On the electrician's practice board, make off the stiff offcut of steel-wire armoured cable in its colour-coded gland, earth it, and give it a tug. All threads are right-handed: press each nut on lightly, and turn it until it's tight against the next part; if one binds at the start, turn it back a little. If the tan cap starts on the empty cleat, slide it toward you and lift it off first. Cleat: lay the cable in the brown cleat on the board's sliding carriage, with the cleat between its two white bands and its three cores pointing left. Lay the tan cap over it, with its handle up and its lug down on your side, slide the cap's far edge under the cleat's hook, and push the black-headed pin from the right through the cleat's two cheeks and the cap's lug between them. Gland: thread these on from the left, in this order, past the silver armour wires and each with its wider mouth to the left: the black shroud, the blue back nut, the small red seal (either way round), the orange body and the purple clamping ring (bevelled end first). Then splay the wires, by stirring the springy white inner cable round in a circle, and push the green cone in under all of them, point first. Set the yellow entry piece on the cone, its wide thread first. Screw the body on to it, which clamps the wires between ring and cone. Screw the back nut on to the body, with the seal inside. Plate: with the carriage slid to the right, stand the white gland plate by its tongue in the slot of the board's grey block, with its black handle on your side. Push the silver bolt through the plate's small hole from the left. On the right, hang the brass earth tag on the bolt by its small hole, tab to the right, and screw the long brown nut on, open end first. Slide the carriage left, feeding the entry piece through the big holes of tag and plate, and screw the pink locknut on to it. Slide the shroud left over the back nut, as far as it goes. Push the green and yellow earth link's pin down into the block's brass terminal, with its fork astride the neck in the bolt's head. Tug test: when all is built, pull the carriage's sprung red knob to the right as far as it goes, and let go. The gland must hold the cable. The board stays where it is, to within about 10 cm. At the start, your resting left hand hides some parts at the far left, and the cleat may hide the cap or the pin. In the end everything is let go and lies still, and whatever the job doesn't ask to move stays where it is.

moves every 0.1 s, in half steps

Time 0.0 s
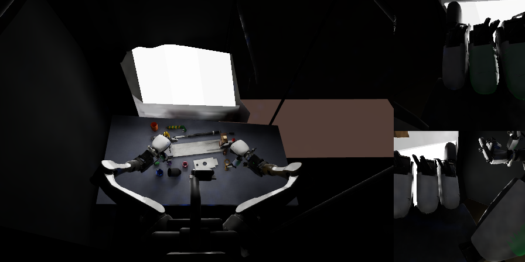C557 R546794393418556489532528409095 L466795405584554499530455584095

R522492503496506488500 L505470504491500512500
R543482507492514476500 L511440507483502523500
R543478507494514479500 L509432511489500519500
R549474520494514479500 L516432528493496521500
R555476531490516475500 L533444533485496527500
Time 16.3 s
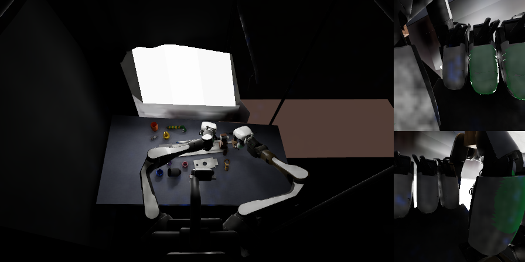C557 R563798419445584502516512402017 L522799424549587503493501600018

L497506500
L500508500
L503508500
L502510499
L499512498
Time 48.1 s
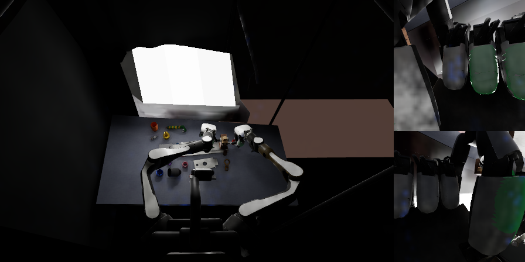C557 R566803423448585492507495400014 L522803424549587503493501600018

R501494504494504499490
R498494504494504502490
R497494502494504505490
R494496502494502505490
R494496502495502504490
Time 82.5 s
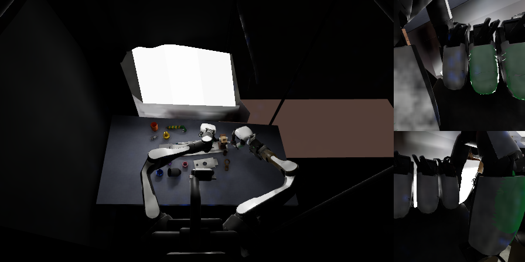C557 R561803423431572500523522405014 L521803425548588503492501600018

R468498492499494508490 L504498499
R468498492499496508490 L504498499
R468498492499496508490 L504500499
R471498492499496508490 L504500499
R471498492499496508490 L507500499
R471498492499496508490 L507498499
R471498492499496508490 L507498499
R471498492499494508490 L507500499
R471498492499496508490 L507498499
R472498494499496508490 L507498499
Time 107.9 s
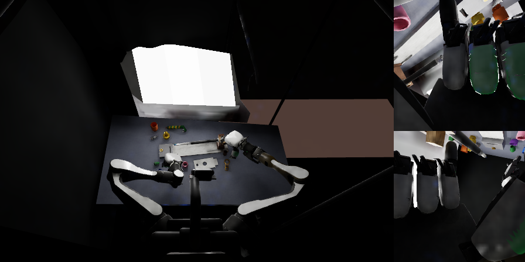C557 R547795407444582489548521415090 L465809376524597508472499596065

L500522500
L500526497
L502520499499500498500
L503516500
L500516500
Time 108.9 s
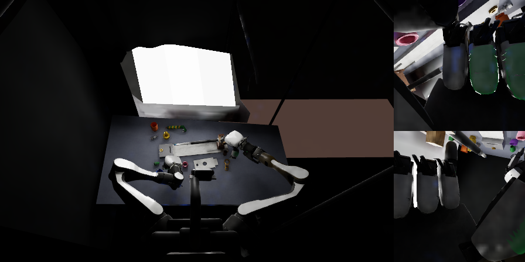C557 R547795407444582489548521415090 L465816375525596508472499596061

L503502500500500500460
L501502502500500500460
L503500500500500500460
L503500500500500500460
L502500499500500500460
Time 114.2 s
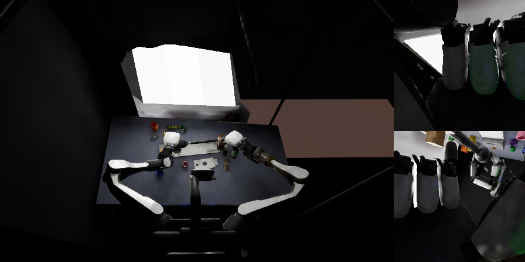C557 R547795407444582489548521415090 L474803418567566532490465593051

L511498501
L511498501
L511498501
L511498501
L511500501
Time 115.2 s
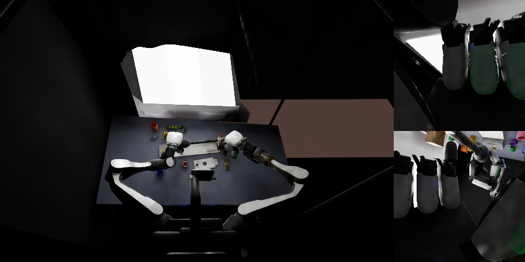C557 R547795407444582489548521415090 L478803419567566533489465593051

L513498497
L514498499
L518498501
L518500501
L513500500
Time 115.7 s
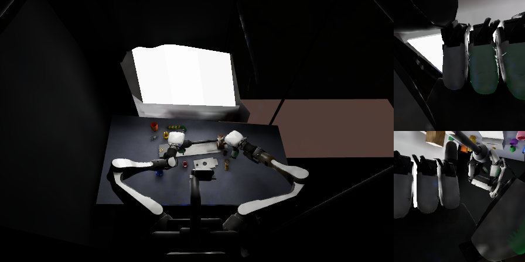C557 R547795407444582489548521415090 L480803419567566533489465593051

L507500499
L504500499
L504500499
L504500499
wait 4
L508500501499500498490
L514500502499498496490
L521500501
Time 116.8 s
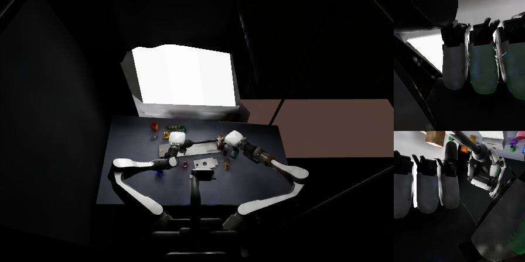C557 R547795407444582489548521415090 L482803419568566533488466593051

L521500501
L521498501
L521500501
L517500502
L516500501
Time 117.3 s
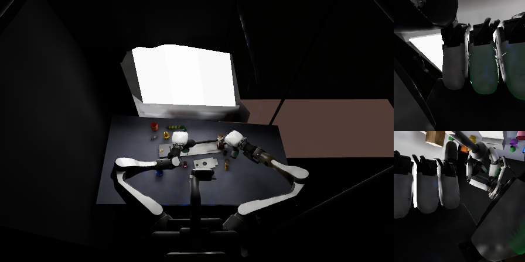C557 R547795407444582489548521415090 L486803419568565533488466593051

L516500501
L517498502
L517498502
L511500501
L506500501
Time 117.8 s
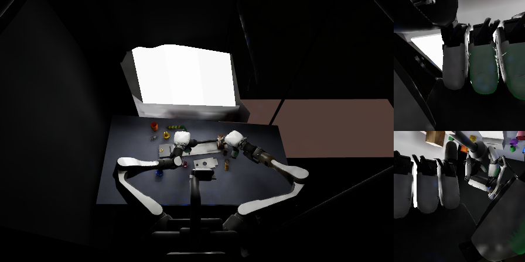C557 R547795407444582489548521415090 L489803420568565533488466593051

hold
hold
hold
L518498504501502502508
L535498506500504503500
L551498506
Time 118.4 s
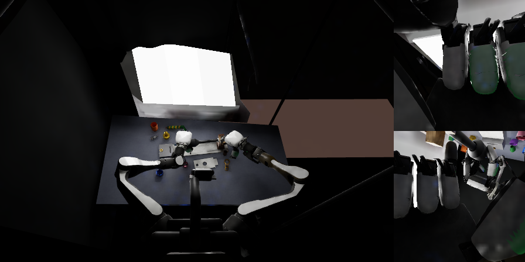C557 R547795407444582489548521415090 L492803420568566532489466593051

L552498505
L546498504
L530500502
L524498502
L520500500
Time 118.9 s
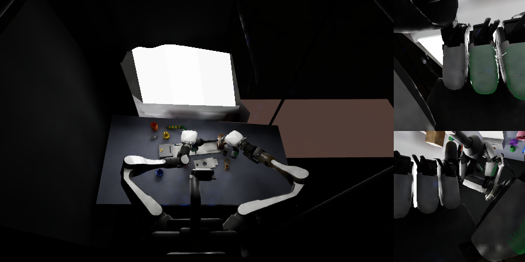C557 R547795407444582489548521415090 L500803421568566532490466593051

L521498501
L521500501
L520498502
L520500500
L518498501
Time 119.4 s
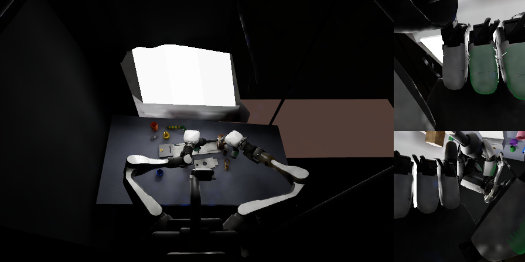C557 R547795407444582489548521415090 L503803422568566532490466593051

L511500501
L506498501
hold
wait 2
L522498503
L543498507
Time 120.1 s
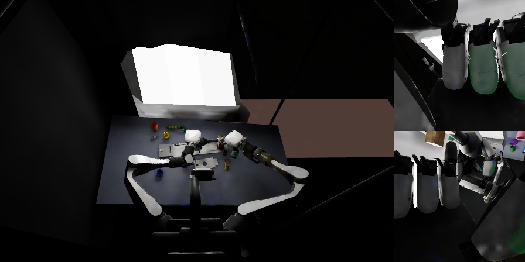C557 R547795407444582489548521415090 L506803422568566532490466593051

L542498502
L543498500
L538500503
L542500502
L531498501
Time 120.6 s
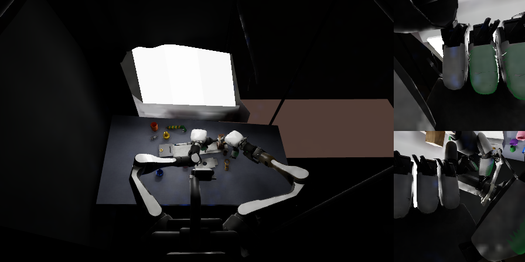C557 R547795407444582489548521415090 L514803423568566532490466593051

L524498499
L521500501
L521500501
L523498500
L516498501
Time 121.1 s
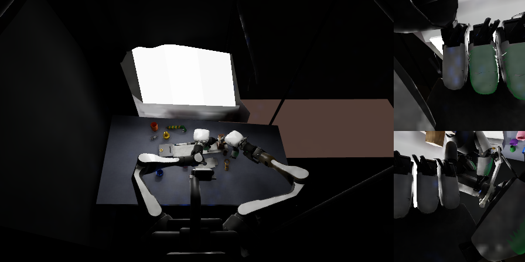C557 R547795407444582489548521415090 L518803424568566532490466593051

L516498501
L516498501
L516498501
L510500500
L504498499
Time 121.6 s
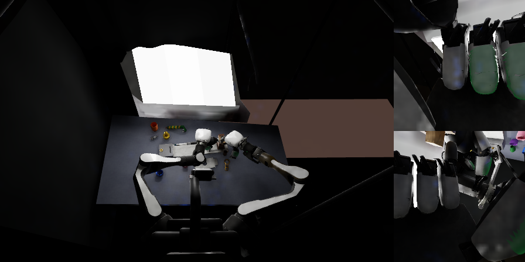C557 R547795407444582489548521415090 L520803424568566532490466593051

hold
hold
L510498500500500500490
L521500501
L525500503
L524500502
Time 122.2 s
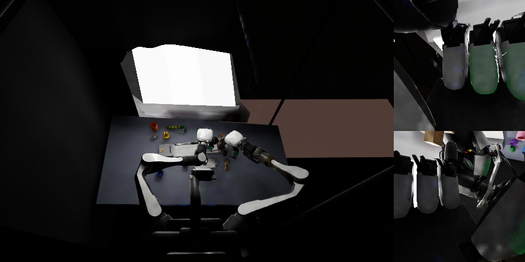C557 R547795407444582489548521415090 L523803425568566532489466593051

L520500500
L520498500
L520498500
L521500501
L516500501
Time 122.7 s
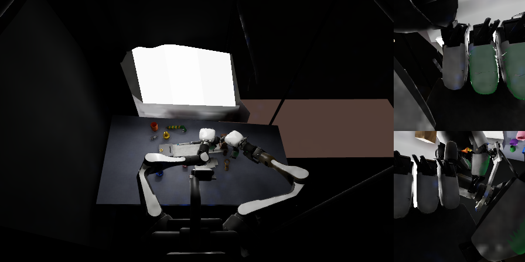C557 R547795407444582489548521415090 L526803425568566532489466593051

L509498498
L506498498
L506500498
L504500499
L506500498
L506500498
L506500498
L506500498
L506500498
L506498498
L506498498
L504500499
L504500499
L502500499
L500500500
L500500500500500500522
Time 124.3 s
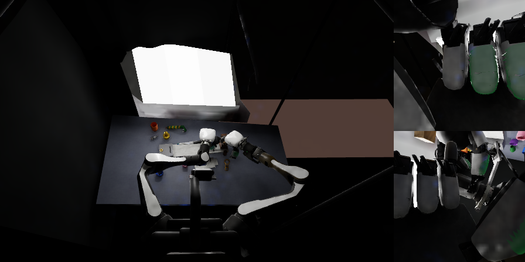C557 R547795407444582489548521415090 L526803425567566532489466593051

L500500500500500500522
L500500500500500500514
L487504503500498503509
L479506506500496503506
L481504508501496502505
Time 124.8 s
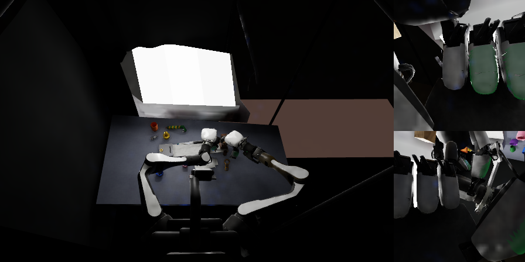C557 R547795407444582489548521415090 L529802424569565531491466593062

L485504507501496502505
L491504502
L471478489499502516500
L448452482499504531500
L436446476500504530500
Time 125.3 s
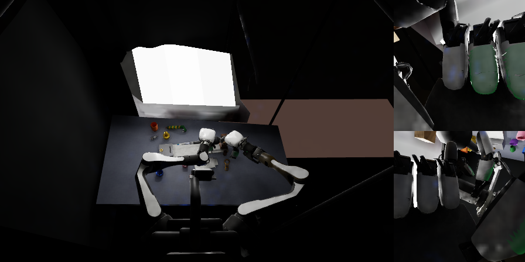C557 R547795407444582489548521415090 L522799422558576530497465594063

L432452477502504526500
L442472477502502522500
L438488472500502523500
L434492467501504527500
L444494470500504523500
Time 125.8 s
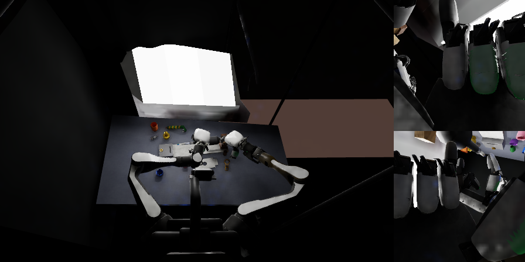C557 R547795407444582489548521415090 L508793416541587529509464593063

L441496470499502521500
L435500465500502526500
L443502469500502523500
L441506467500502523496
L436510463501504527500
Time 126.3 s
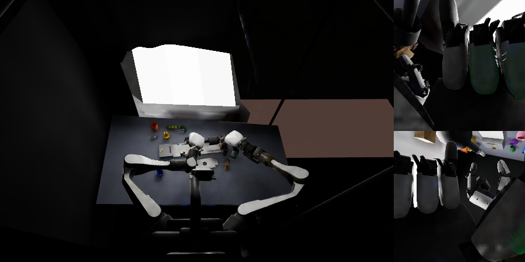C557 R547795407444582489548521415090 L494794408522593528519467592063

L443510466498504524500
L440512465498502524500
L436512463501502527500
L444512467501502524500
L443516466500504526500
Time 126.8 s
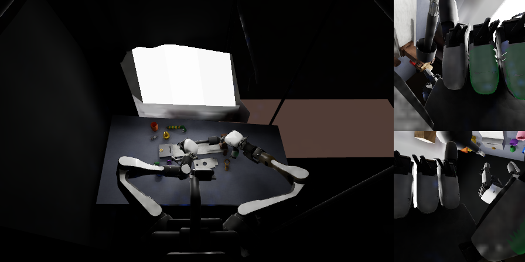C557 R547795407444582489548521415090 L481796400502596528529472592063

L439516464499504528500
L445516465498502524500
L443520463500502526500
L439520461500506530500
L445520465500504526500
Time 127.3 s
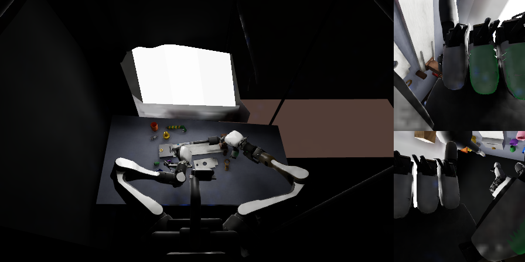C557 R547795407444582489548521415090 L468800392482594529538480590063

L443524463497502525500
L441524463499504528500
L447522465500504526500
L446528463498504527500
L449528466500504526500
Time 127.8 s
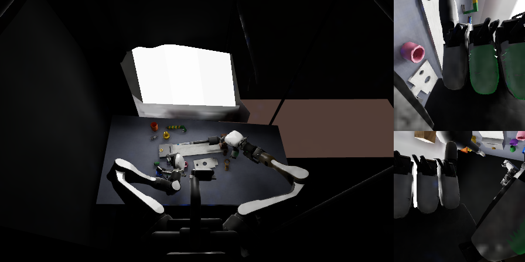C557 R547795407444582489548521415090 L457804385465589530544487589063

L451530467498502524500
L469520476498502517500
L481520482500502513500
L485522487501502512500
L485524487499502511500
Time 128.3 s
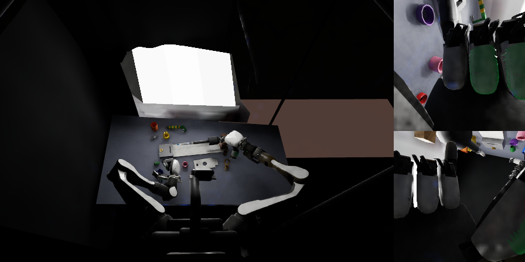C557 R547795407444582489548521415090 L448809380452582531547494588063

L487522487497502510500
L490516490499502508500
L491514492501502507500
L491514492499502506500
L492514493499502506500
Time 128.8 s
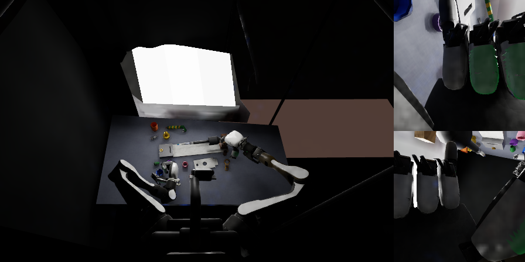C557 R547795407444582489548521415091 L446813378447579531548498588063

L492514493501502507500
L496510495
L499506496
hold
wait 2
L503512500499498498500
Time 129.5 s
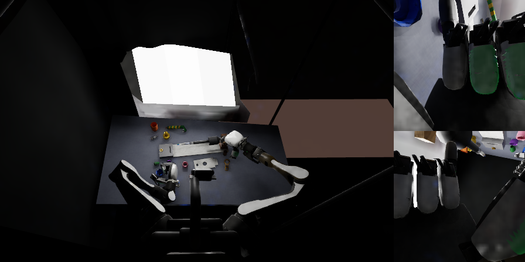C557 R547795407444582489548521415091 L445814377445577531549499587063

L503522500
L503526500
L503518498
L503516498
L502516499
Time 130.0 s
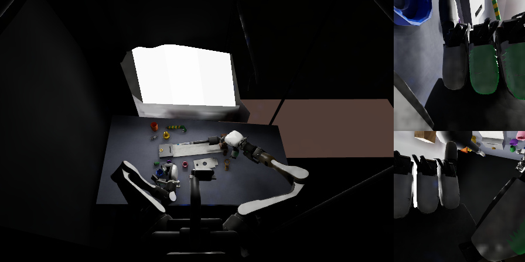C557 R547795407444582489548521415091 L445818377445578531548500588063

L500518500
L500518500
L502518499
L502512499500500500460
L502506499500500500460
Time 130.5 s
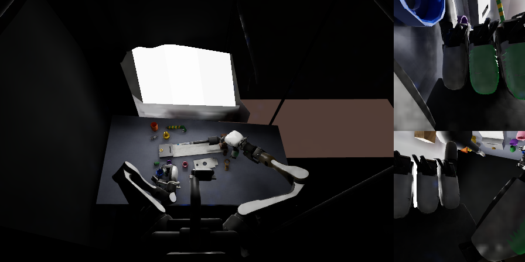C557 R547795407444582489548521415091 L445821377445578530548500588047

L502502499500500500460
L502500499500500500463
L502502499500500500463
L500502500500500500463
hold
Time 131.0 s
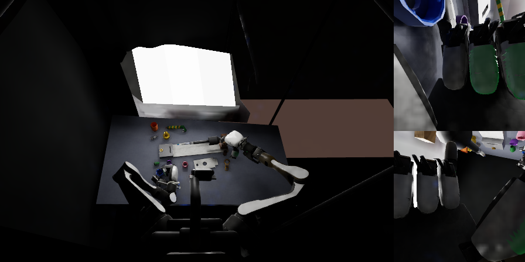C557 R547795407444582489548521415091 L445821377445577531548499588041

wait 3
L502484509499498483490
L505468516500496467490
L505458529499494460490
L501454540502494460490
L498454550503494462490
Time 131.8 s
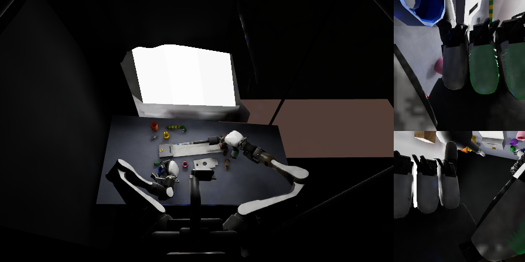C557 R547795407444582489548521415091 L448818381470592526542488590041

L495456549505494464490
L496458551505494464490
L496462551505494464490
L499466551502494463490
L499468551502494463490
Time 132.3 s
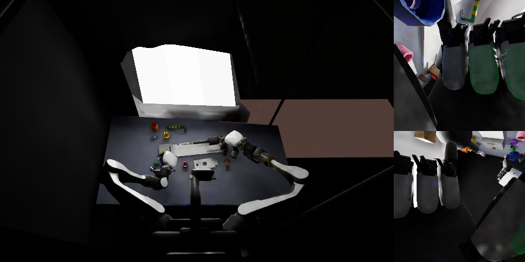C557 R547795407444582489548521415091 L451812391503597524532476592041

L497468555505492464490
L499468554505492464490
L500472553505492464490
L502474552503494465490
L504478550502494463490
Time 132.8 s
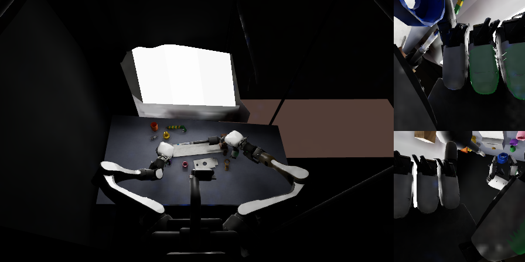C557 R547795407444582489548521415091 L454807401535590525516467593041

L505480549503494462490
L506482551505494464490
L508484549503494465490
L503490533501496479490
L508494527501496482490
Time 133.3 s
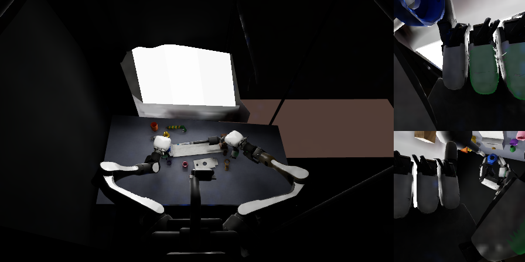C557 R547795407444582489548521415091 L456804411558576528501464593041

L516494523500496477490
L518494524502498476490
L509496518502500486490
L508498514503498490490
L511500511501498489490
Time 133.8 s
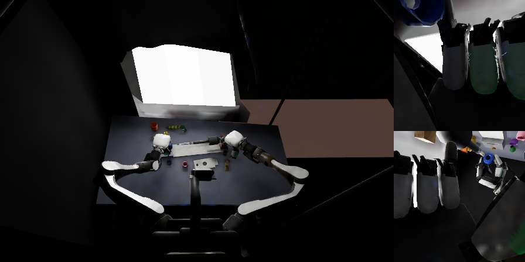C557 R547795407444582489548521415091 L459804415568567529494465593041

L515500509501498484490
L513502510500498487490
L511502511500498487490
L513500510500498487490
L508500507502500493490
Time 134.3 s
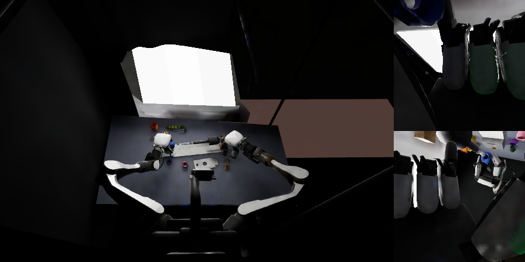C557 R547795407444582489548521415091 L462804417575559530489466593041

hold
hold
hold
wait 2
L510500500500498500490
L519500498500496497490
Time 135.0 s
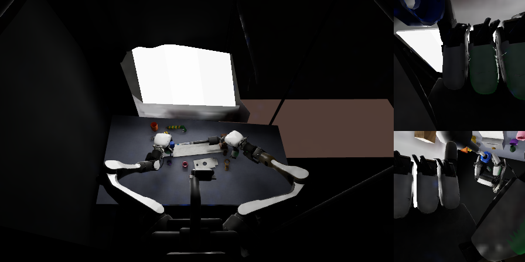C557 R547795407444582489548521415091 L462804417575559532488465593041

L540500499
L558498503
L575496505
L585496505
L588496505499504496490
